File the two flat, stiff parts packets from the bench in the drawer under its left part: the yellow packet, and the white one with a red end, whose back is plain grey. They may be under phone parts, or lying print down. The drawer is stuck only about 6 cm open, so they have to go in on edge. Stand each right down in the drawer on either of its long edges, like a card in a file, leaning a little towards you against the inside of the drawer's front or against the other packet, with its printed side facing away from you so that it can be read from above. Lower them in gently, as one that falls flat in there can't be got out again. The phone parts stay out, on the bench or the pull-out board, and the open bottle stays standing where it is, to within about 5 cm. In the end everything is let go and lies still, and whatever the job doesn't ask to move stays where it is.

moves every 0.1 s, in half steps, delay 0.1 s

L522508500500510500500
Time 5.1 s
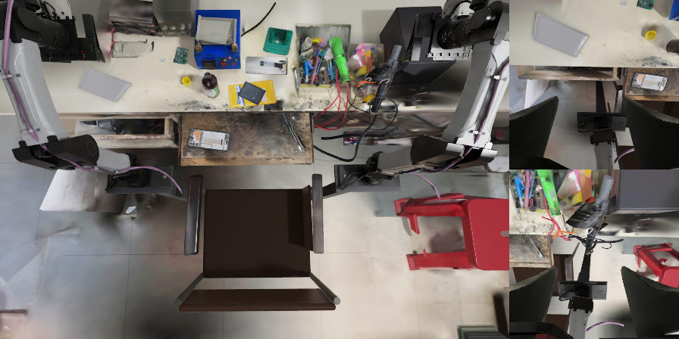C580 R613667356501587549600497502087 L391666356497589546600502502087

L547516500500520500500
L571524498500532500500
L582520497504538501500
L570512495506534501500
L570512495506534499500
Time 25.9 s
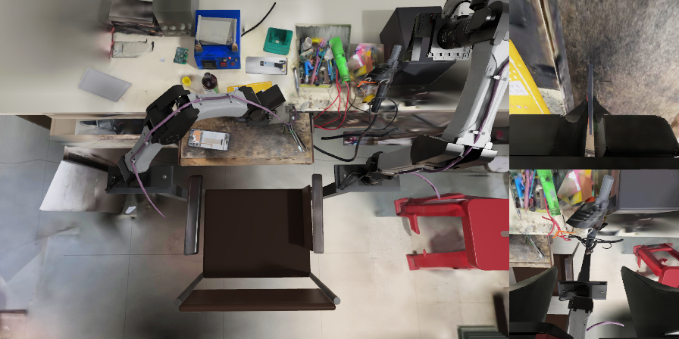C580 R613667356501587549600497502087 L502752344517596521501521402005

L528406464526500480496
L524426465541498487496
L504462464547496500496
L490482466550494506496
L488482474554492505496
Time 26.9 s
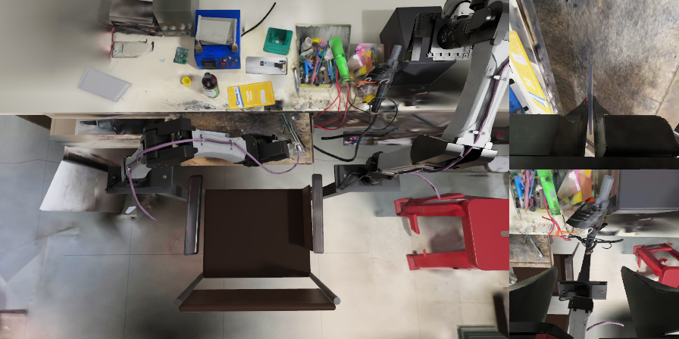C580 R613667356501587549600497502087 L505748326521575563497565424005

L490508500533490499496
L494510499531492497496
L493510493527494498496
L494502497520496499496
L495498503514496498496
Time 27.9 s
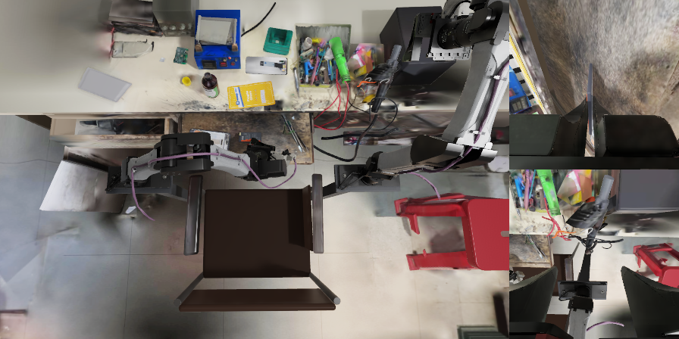C580 R613667356501587549600497502087 L503755324518562577499578438005

hold
L502494500
L504492501
L504492501
L504492499
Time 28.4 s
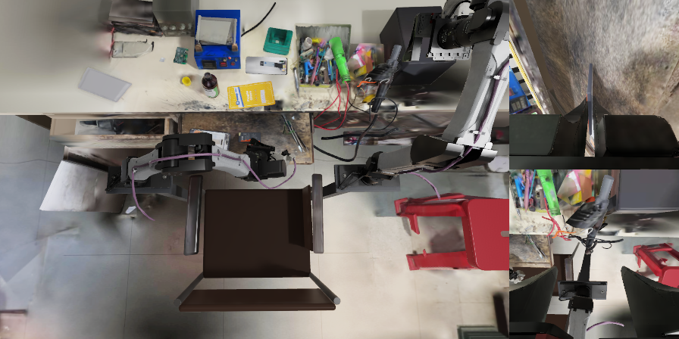C580 R613667356501587549600497502087 L503756325517561577498579438005

L504494499
L504496501
L504496501
L504498501
L504498501
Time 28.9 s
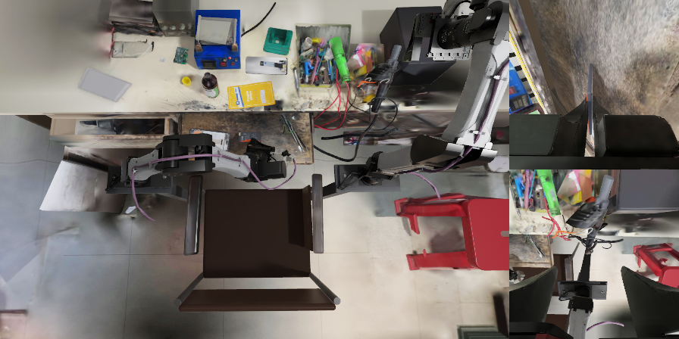C580 R613667356501587549600497502087 L503756324517559579499580440005

L504498501
L504498501
L504498501
L504498501
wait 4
L500502500498500500518
L500506498498500500518
L500512490498500500514
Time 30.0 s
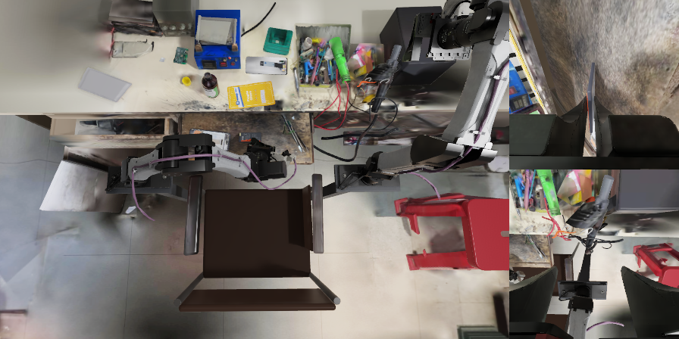C580 R613667356501587549600497502087 L503755324517559579499580440015

L501516480
L500518464
L498514449
L497508435
L498502427
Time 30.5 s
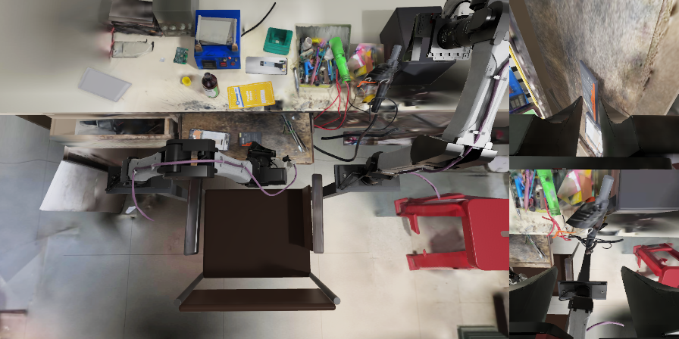C580 R613667356501587549600497502087 L504757319518560578498579439022

L499470447497496495500
L499440469493494493500
L500400490487490492500
L512360492482490485500
L524348514477490478500
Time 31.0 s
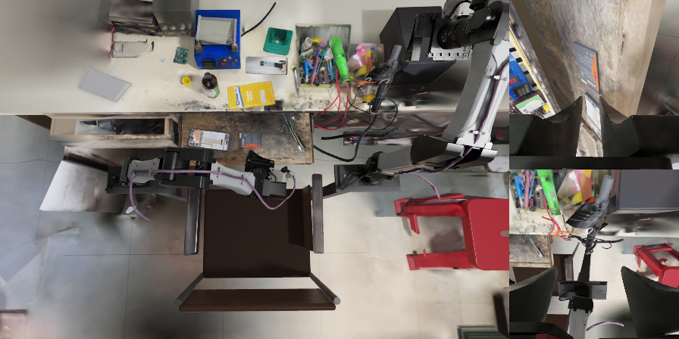C580 R613667356501587549600497502087 L501750310513562577492578438022

L520358540473490477500
L505404568476490488495
L497442579476496496495
L495466576480500501500
L497474577480504501500
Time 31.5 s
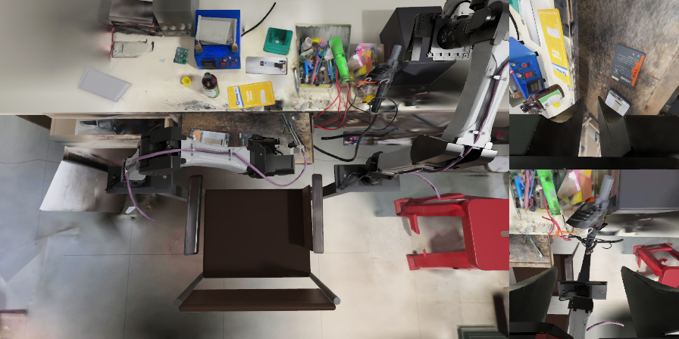C580 R613667356501587549600497502087 L504730321512569571506571430018

L505470578482504497500
L507470580483504495500
L506474552487506494500
L506478552487506494493
L504482560487506496493
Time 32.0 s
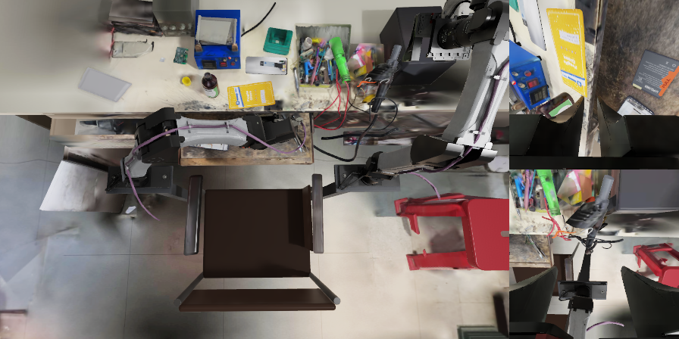C580 R613667356501587549600497502087 L503729337510575565508565424016

L508480574485506495500
L505486558488504496500
L503500555486506500500
L500512559483506503500
L503512569481506503500
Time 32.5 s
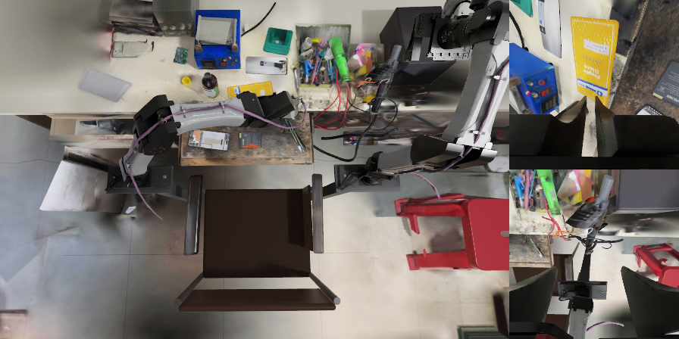C580 R613667356501587549600497502087 L504725351512577562511561422011

L495510552485504504500
L495510554486504502500
L498510559484506501500
L505510570482506501500
L497510552486504502500
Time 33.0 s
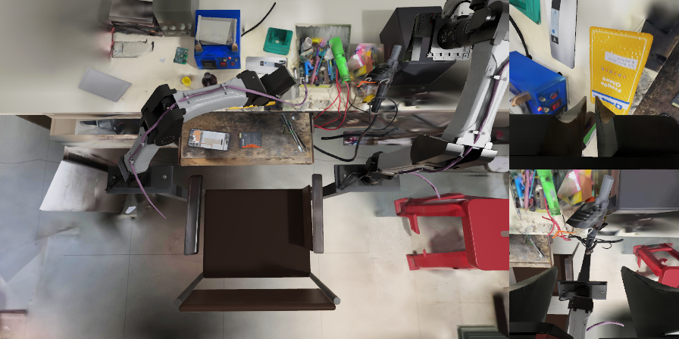C580 R613667356501587549600497502087 L505724365511581557512556418011

L497518552486504500495
L501522557484506499495
L505524554484506499500
L497544542486506500496
L496556524488506500500
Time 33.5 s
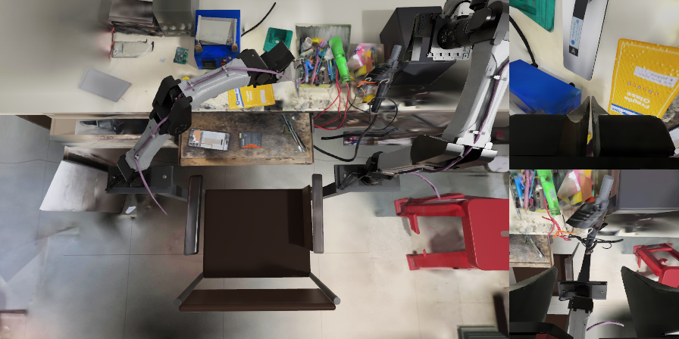C580 R613667356501587549600497502087 L504726378510584553514552415001

L503548507490508500500
L501550496490506500500
L499550496492506501500
L493554493491504503500
L488550490489504504500
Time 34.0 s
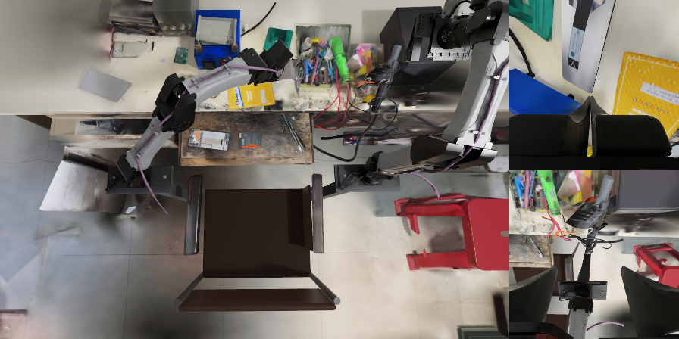C580 R613667356501587549600497502087 L506732382512584553514551415000

L488550488489504504500
L489546490489504504500
L488548490489504504500
L488548490489504504500
L488550490489504504500
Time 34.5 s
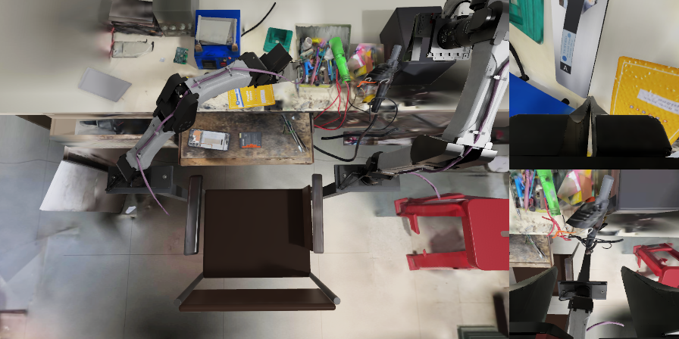C580 R613667356501587549600497502087 L506736382512584553514551415000

L488548490489504504500
L488542490489504504500
L486536489489504504500
L488532490489504504500
L488532490491504505500
